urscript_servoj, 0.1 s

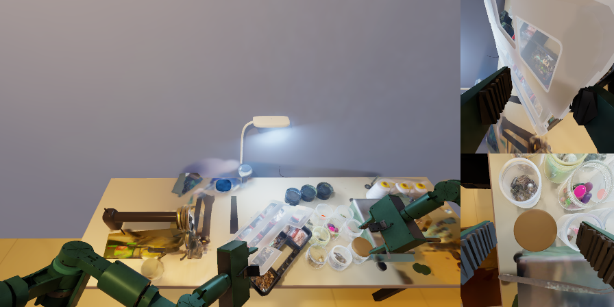R joints -99 43 102 -95 63 90 -79, 397 -478 144, 0 26 -97, 100 0 0, 80. L joints 48 94 15 -83 9 67 -33, 313 -67 179, 55 -52 -65, -78 -5 -62, 50. Torso joints 94. Base. Camera 58 -1 902, 71 1 -71, 1 -100 -1
servoj([-1.7346, 0.7545, 1.7870, -1.6584, 1.1063, 1.5721, -1.3777]) # right
rq_move(1) # right
servoj([0.8448, 1.6381, 0.2556, -1.4535, 0.1641, 1.1778, -0.5722]) # left
rq_move(96) # left
set_torso([0.094])
set_base([0.000, 0.000, 0.0000])

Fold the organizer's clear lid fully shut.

rq_move(0) # right
servoj([0.8447, 1.6455, 0.2961, -1.4165, 0.1876, 1.1498, -0.5526]) # left
rq_move(94) # left
set_base([0.000, 0.000, -0.0001])
